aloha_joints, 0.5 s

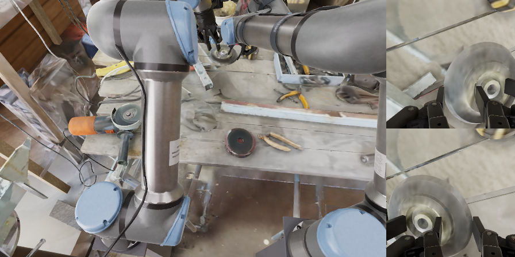R joints -64 -126 -83 -49 102 47, 704 -21 103, 10 28 -95, -33 -89 -30, 39. L joints -90 -133 -63 -80 74 20, 736 68 109, -11 -28 -95, -33 -90 30, 39. Camera -114 9 764, 54 12 -83, 13 -99 -6
[-1.576, -2.321, -1.101, -1.396, 1.290, 0.347, 0.45, -1.118, -2.194, -1.442, -0.852, 1.785, 0.818, 0.45]

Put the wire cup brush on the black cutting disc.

[-1.591, -2.243, -1.230, -1.345, 1.282, 0.336, 0.45, -1.102, -2.114, -1.558, -0.804, 1.783, 0.832, 0.45]
